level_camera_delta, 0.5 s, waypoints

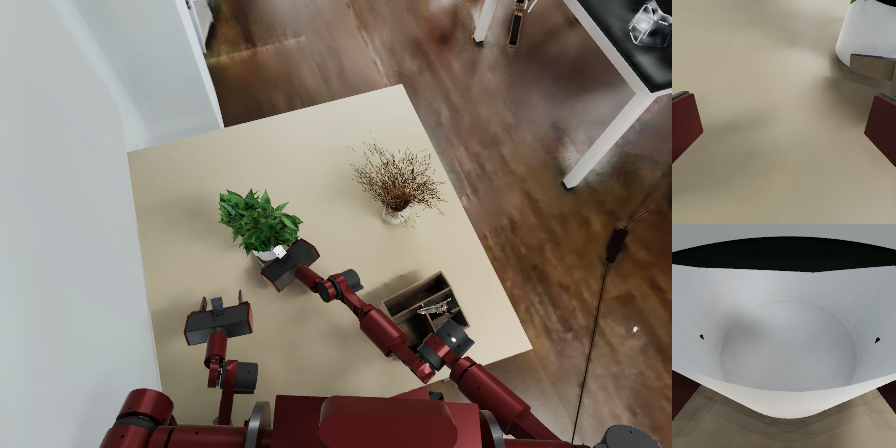R -200 1295 545, -60 51 62, 72 0 70, 87. L -313 1213 366, -15 62 77, 98 0 20, 92. Camera 1321, 0 90 44, 100 0 0

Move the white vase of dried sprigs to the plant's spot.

R499506500501500500460 L501501500500500500500
